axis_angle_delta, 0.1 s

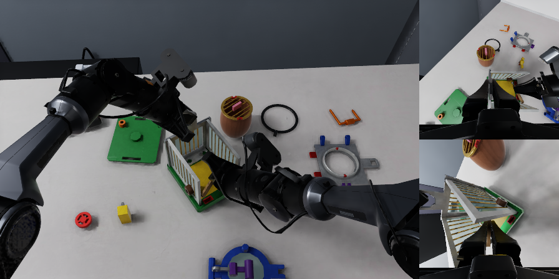R 369 -24 62, 59 43 -69, -35 -63 -69, 7. L 458 28 159, 32 -57 -76, -87 -49 0, 6. Camera -8 16 719, 59 -4 -81, -6 -100 0

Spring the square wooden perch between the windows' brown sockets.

right position: 0.2 0.0 -0.9; rotation: -0.80 0.54 -0.25 0.5; gripper: 0.0
left position: -0.1 0.1 -0.7; rotation: 0.62 0.76 -0.21 1.3; gripper: 0.0
